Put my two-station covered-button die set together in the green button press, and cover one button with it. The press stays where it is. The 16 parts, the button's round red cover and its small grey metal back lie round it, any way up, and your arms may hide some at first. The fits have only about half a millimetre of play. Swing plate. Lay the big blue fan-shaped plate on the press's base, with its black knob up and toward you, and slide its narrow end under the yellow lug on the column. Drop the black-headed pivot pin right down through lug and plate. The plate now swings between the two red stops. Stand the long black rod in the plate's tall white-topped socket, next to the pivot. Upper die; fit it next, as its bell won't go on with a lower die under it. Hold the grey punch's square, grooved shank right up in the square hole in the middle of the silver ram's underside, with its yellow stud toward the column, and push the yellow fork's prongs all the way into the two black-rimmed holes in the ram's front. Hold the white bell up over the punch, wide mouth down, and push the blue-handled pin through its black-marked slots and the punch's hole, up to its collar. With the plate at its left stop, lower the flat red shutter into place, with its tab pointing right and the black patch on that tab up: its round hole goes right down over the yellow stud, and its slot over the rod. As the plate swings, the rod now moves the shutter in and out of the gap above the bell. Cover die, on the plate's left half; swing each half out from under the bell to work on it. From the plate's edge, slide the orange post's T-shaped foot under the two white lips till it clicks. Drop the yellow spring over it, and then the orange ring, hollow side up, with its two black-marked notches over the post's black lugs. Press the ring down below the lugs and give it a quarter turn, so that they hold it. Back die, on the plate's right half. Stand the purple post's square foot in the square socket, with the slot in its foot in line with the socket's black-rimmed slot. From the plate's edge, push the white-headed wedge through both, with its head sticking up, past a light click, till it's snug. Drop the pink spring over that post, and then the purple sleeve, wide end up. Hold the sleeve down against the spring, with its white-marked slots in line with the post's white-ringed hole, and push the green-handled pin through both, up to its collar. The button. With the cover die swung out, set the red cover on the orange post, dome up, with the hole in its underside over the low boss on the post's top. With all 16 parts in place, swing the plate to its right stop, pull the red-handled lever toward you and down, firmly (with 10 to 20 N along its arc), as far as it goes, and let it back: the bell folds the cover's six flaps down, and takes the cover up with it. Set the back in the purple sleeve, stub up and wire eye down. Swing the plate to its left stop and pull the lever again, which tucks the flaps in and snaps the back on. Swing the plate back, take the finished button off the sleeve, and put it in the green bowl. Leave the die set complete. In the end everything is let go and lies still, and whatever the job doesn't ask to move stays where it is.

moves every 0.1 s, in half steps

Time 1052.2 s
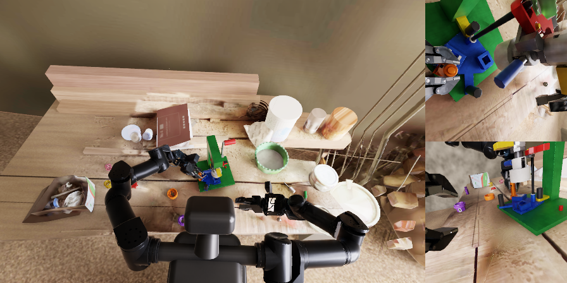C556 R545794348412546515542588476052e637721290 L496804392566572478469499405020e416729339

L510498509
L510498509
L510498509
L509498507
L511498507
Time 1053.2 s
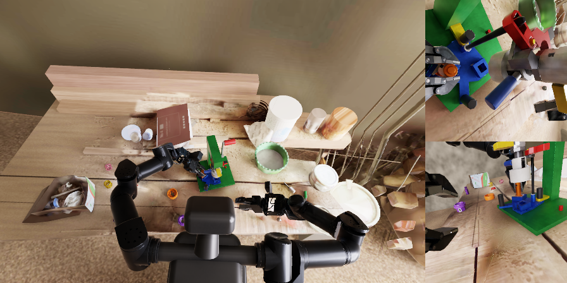C556 R545794348412546515542588476052e637721290 L500804396566572478469499405020e422730342

L512496509501498497490
L512492509
L511492507
L509492507
L508492505
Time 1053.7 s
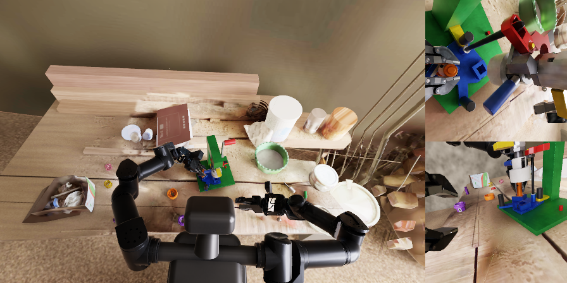C556 R545794348412546515542588476052e637721290 L500804396566572478469499405020e423730342

L500500500500500500490
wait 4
L503500501
hold
hold
hold
L503500503
L506500504
L505500502
L503500503
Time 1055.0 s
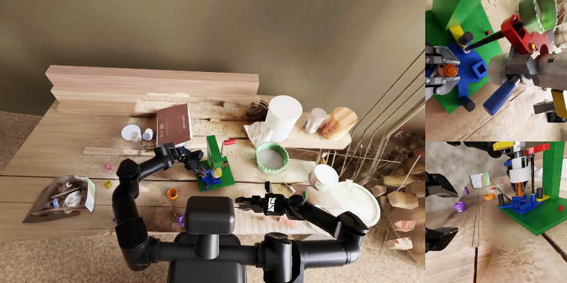C556 R545794348412546515542588476052e637721290 L500804396566572477469498405020e423730342

L503500501
hold
L500500500
hold
hold
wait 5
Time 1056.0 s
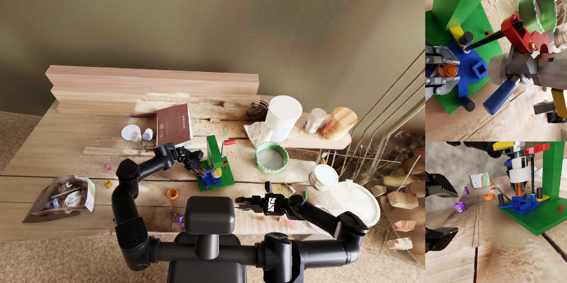C556 R545794348412546515542588476052e637721290 L500804396566572478469499405020e422729342

R518502496506490494500 L500500500500500500515
R535504491514480486500 L500500500500500500515
R547502496519478482500 L481478505498500501512
R547500496519476482500 L460458512
R531498497513484489500 L463462516
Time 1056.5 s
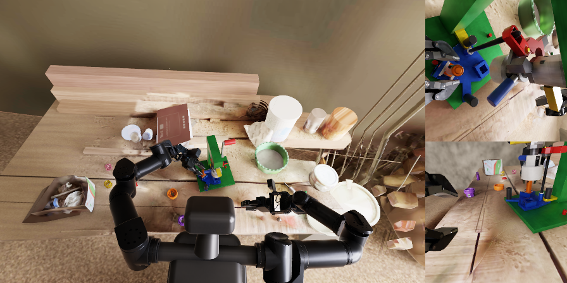C556 R554795346417555506555583494052e637718290 L496800398566572478470498405033e419727341

R527498499511486490500 L455476506502490499531
R533502492514480486500 L440482492500480500531
R530500495513482489500 L437486495499480503521
R530498495513482489500 L443492489500478500506
R535502490516480486500 L439496484500472500500
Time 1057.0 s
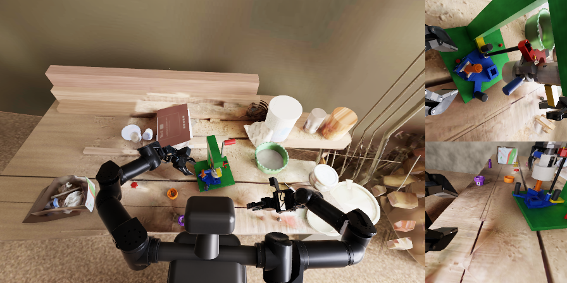C556 R564797344424565500564575516052e638715289 L481796397569572493490499400064e405723333

R528498494513484489500 L441502483498476501500
R529498492513482489500 L444502482498476501500e450502450
R535502491516478486500 L438502482500470500500e447502441
R528500494513484489500 L443504484499476498500
R527498492513484489500 L446504481497478499500
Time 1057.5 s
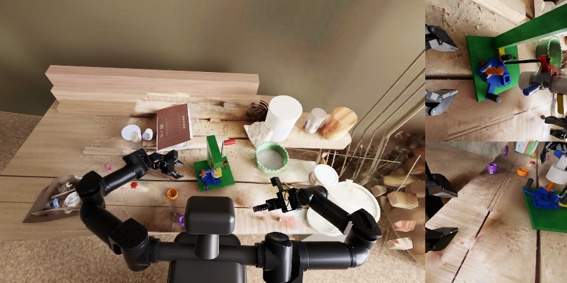C556 R571797342431572497568566533052e639711287 L469797394569572507511500401064e393722321

R535502490514478486500 L437502480498472501500
R529500492513482489500 L443502483498476501500
R527500492513484489500 L444504482500476500500
R535502490514480486500 L438504482500470500500
R528502490510484488500 L443506483498476501500
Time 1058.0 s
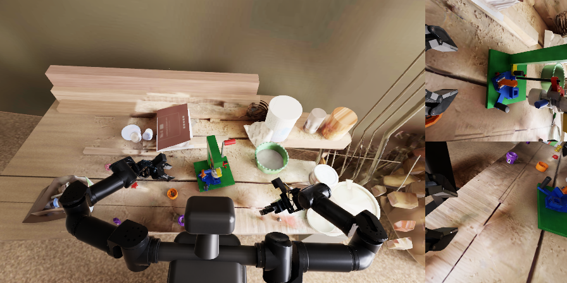C556 R580798340441580496568553551052e640707284 L454797391565572525535501406064e385718309

R528500490512482487500 L444504482497478499500
R535502490516478486500 L438502482497472499500
R528502490511484490500 L443504483498476501500
R529506485509484490500 L446504481500476500500
R535506485514478486500 L438504482500470500500
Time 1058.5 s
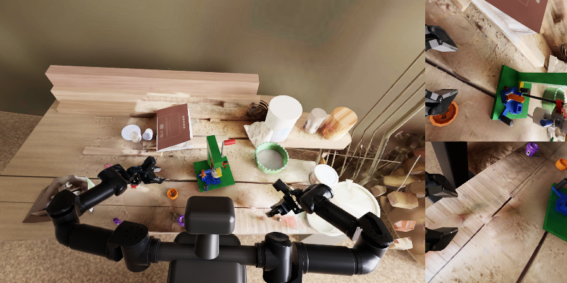C556 R588799340451587498563537568052e640702280 L440797389558571540556501417064e380714299

R528506483510484488500 L444506482498476501500
R527506482509484488500 L446506479497476499500
R534508483514478486500 L437504480497470499500
R529506485510484488500 L444508480498476501500
R529506481509484488500e500490477 L446506481498478501500
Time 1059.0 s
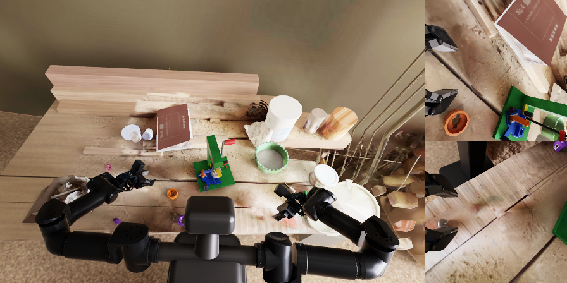C556 R597800337462592501554521581052e640697276 L425797386547571552573501432064e377710290

R535506485512478487500e499488473 L437506478497472499500
R527500492511484490500 L444506480498476501500
R527502492513484489500 L446508479498476501500
R532508488514480486500 L440504481499470498500
R530510483509486488500 L446506481497476499500
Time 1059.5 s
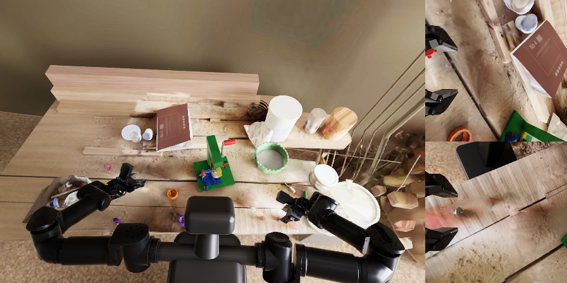C556 R605801336472596508541505591052e640693271 L410798382533571562588501452064e376706282

R510534488506490494500 L448508480497478499500
R500560494504490494500 L437506480500470500500
R495556491501494497500 L444506480498476501500
R493528492 L448506479497476499500
R498510494 L436504483499470498500
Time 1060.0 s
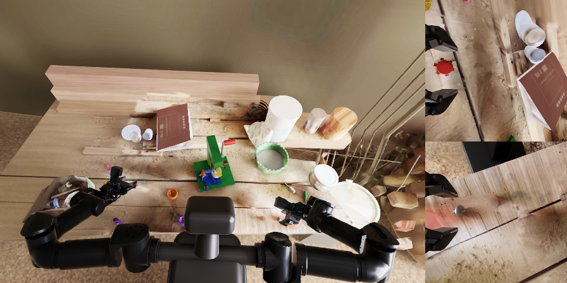C556 R606809335475596510536500593052e640696273 L396798379518571569597500474064e376703278

R499504496 L444508482500476500500e500480494
R497504497 L444506482500476500500e501480496
R497504497 L436510476498472501500
R497502497 L444508480498476501500
R499502496 L446506481497476499500
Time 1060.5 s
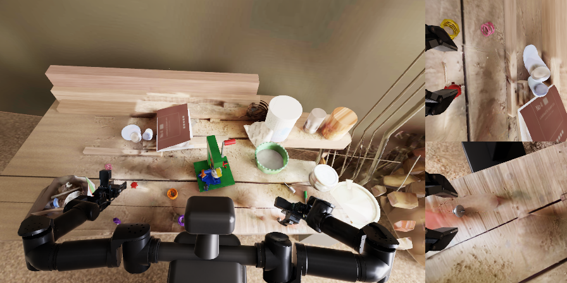C556 R606809335475596510536500593052e640696273 L382799376502570571600500497064e376700275

R499502496 L436504481499470498500
R499502496 L443504483500476500500
R499502496 L447506483498478501500
R499502496 L443506484498474501500
R499502496 L444506486500476500500
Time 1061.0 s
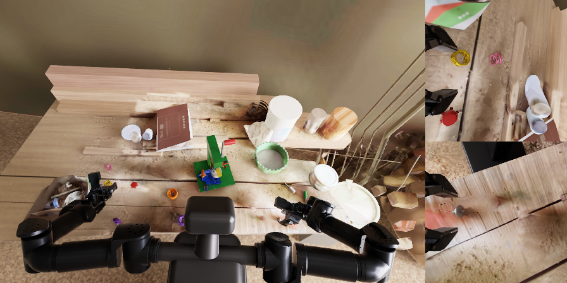C556 R606809335475596510536500593052e640696273 L367799372485570570598501520064e376699274

L471504491500488500500
L482512504500494500500
L488518513
L488520515499496498500
L489518510
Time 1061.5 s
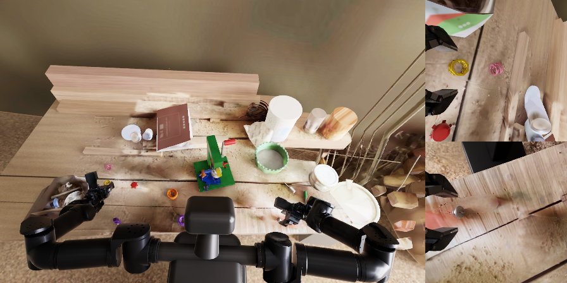C556 R606809335475596510536500593052e640696273 L362802374481570569596500527064e376702277

L491514510
L494512506500498500500
L496512506
L496512506
L494512506499498498500
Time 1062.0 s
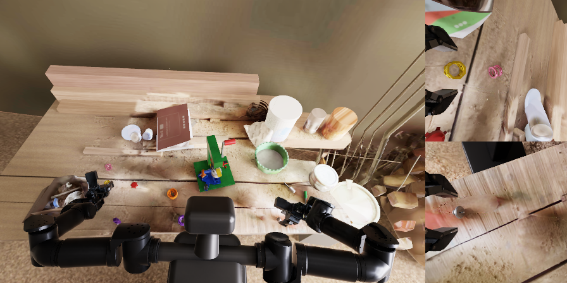C556 R606809335475596510536500593052e640696273 L360805376480570568596501528064e376704279

L495510504
L501506502
hold
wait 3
R496514501 L498512507
R494524502 L495520517
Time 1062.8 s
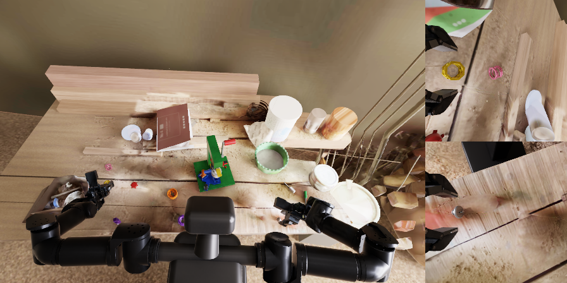C556 R606811335475596510536500593052e640697273 L359807377480570568596500528064e376705281

R492528503 L496520518
R496516501 L497512510
R496514501 L496510508
R499514503 L496510508
R498516501 L496512508
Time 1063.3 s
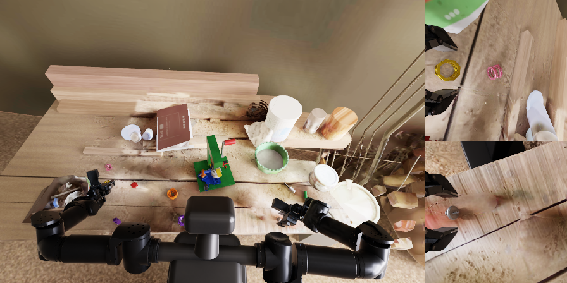C556 R604815335475596510536500593052e641700276 L359810380480570568596500528064e376709284

R498514501 L496510508
R496514501 L496510508
R497514503 L498510507
R499510503 L498508505
R501506502499500498461 L498504501500500500460
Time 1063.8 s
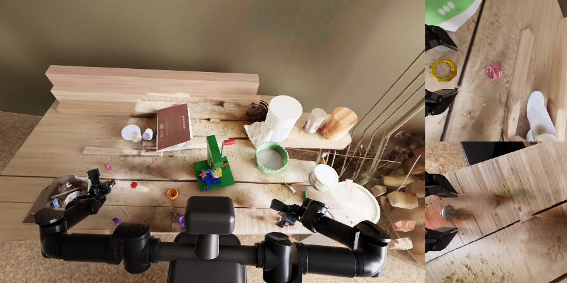C556 R604818335475596509536500593047e641702277 L358811382480570568596500528059e377711286

R503502501499500498461 L499502498500500500460
R501500502500500500471 L499502498500500500471
R499500503500500500487 L499502498500500500487
R499500503500500500487 L499502498500500500487
R499498503500500500487 L499502498500500500487
hold
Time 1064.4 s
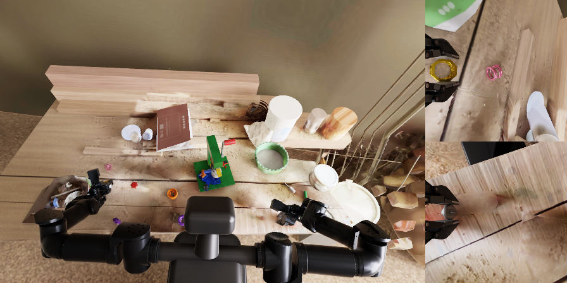C556 R604818335476597509537501593026e641703277 L358812382480570568596500528038e377710286

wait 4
R492470503501498502490 L506470500500502500490
R486438503 L511440500500504500490
R464450511502494499490 L534438511503514501490
R441476513502488499490 L556456518503522501490
R421492510501486502490 L571472515502524499490
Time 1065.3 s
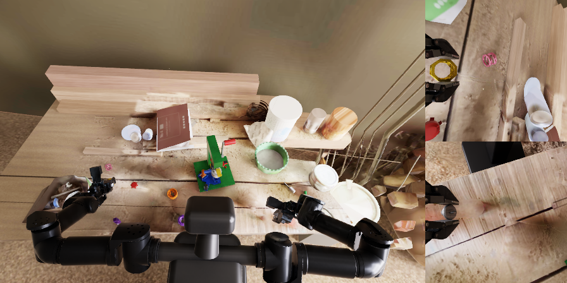C556 R595810336475597507532502595026e641702277 L367803382487571569598500518038e376706282

R448494508503492501490 L541478513502514499490
R448496510503490501490 L542482510502516499490
R440500509502488499490 L555482512503522501490
R419500510501486502490 L569480513502526499490
R444498510501490502490 L546484511502516499490
